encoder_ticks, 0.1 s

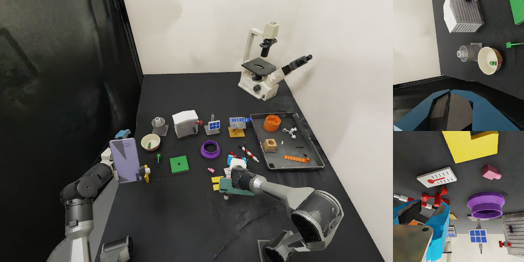R joints 38 86 -41 -61 34 53, 402 -201 51, 68 -18 -71, 24 97 -2, 42. L joints 18 54 -59 -34 51 -99, 330 258 268, 87 -16 -47, -47 8 -88, 48. Camera -112 -6 858, 66 1 -75, 1 -100 -1
2477,3032,1586,1359,2437,2651,42,2251,2657,1380,1667,2628,922,48

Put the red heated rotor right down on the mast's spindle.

2458,3056,1587,1304,2400,2693,41,2251,2657,1380,1667,2628,922,49
